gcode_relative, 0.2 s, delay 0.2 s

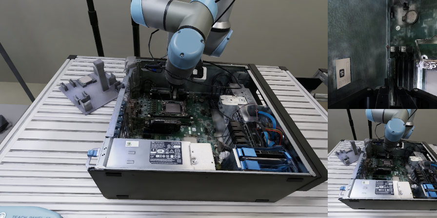R 247 -38 57, -53 1 -85, 85 -4 -53, 9. Camera 770 -110 476, -70 6 -71, 2 100 6

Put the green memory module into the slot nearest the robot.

G91 G1 X0.1 Y-0.1 Z-0.4 A0.0 B0.0 C0.0 S9.5
